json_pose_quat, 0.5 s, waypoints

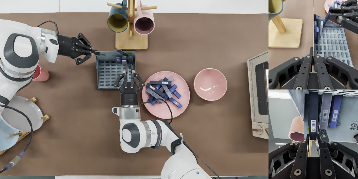R 623 19 118, 100 0 3, 0 100 -6, 18. L 683 158 132, 1 -77 -63, -100 -1 0, 3. Camera 439 -1 854, 12 0 -99, -1 -100 0
{"right": {"position": [0.623, 0.019, 0.118], "rotation": [0.718, -0.024, 0.695, -0.022], "gripper": 0.018}, "left": {"position": [0.683, 0.158, 0.132], "rotation": [0.301, 0.643, -0.635, 0.304], "gripper": 0.003}}

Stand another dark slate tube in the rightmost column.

{"right": {"position": [0.624, 0.013, 0.112], "rotation": [0.721, -0.014, 0.693, -0.007], "gripper": 0.000}, "left": {"position": [0.683, 0.160, 0.127], "rotation": [0.299, 0.646, -0.638, 0.294], "gripper": 0.000}}
